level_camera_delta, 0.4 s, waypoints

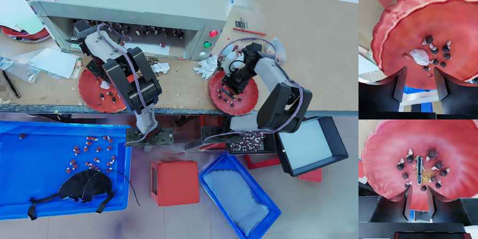R 415 763 347, -7 100 5, 62 0 78, 33. L -177 760 351, 4 100 8, 83 1 -56, 61. Camera 827, 18 95 24, 98 -19 0

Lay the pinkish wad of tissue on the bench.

R498539503500501500499 L499539499500510500501
